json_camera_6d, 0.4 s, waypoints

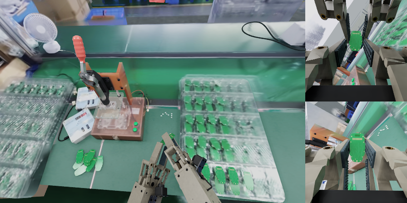R 50 115 411, -35 -55 76, 58 51 64, 26. L 29 141 406, 36 -87 35, 61 50 62, 31. Camera 561, -5 -54 -84
{"right": {"position": [0.050, 0.115, 0.411], "rotation": [0.741, -0.657, -0.141, 0.576, 0.512, 0.638], "gripper": 0.026}, "left": {"position": [0.029, 0.141, 0.406], "rotation": [0.710, 0.004, -0.704, 0.608, 0.501, 0.616], "gripper": 0.031}}

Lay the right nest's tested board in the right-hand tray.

{"right": {"position": [0.053, 0.119, 0.406], "rotation": [0.740, -0.657, -0.141, 0.576, 0.512, 0.638], "gripper": 0.012}, "left": {"position": [0.025, 0.151, 0.403], "rotation": [0.710, 0.010, -0.705, 0.608, 0.497, 0.619], "gripper": 0.033}}
